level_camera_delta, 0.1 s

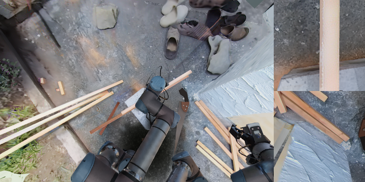R 522 802 -25, 15 87 47, -97 4 24, 87. L 103 1044 188, 0 100 -1, 51 -1 -86, 23. Camera 1242, 0 98 20, 100 0 0

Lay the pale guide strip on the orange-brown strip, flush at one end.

L500525499500500500477
